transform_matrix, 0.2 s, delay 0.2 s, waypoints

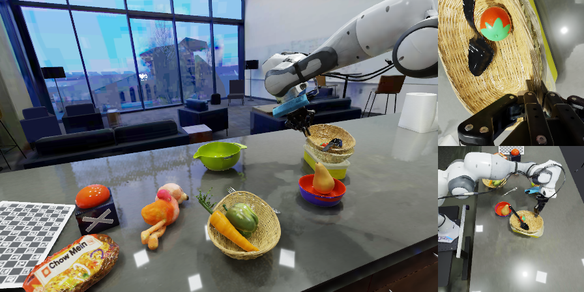R 678 -32 144, -23 -45 -86, 67 56 -48, 9. Camera 2 608 421, 88 -31 -35, -35 -93 -5
matrix: -0.703 0.674 -0.228 0.678 0.689 0.565 -0.454 -0.032 -0.178 -0.476 -0.861 0.144; gripper: 0.009

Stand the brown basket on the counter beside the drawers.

matrix: -0.704 0.667 -0.243 0.678 0.690 0.563 -0.455 -0.032 -0.167 -0.488 -0.857 0.153; gripper: 0.000
